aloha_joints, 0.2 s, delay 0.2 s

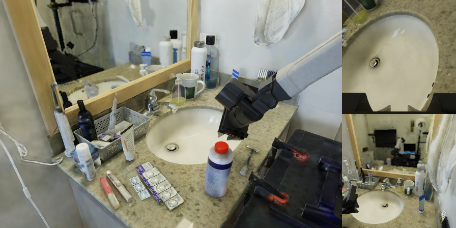R joints 12 92 45 -12 37 69, 356 1 60, 52 -51 -68, -83 -47 -29, 28. Camera 122 578 495, 53 -68 -50, -79 -61 -1
[0.202, 1.610, 0.787, -0.203, 0.652, 1.196, 0.38]

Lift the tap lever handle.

[0.117, 1.720, 0.740, 0.410, 0.563, 0.631, 0.38]
